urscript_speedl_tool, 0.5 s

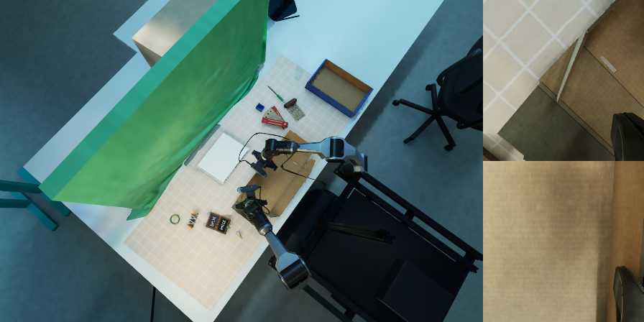R 110 1163 222, -10 98 -18, -80 3 60, 2. L 47 1121 37, -2 98 18, 99 0 13, 0. Camera 1218, 0 98 21, 100 0 0

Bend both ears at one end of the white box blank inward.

speedl(in_tool([0.000, 0.000, -0.001, 0.00, 0.00, 0.00]), a=5) # right
rq_move(255) # right
speedl(in_tool([0.068, -0.077, 0.022, 0.00, 0.01, 0.00]), a=5) # left
rq_move(255) # left
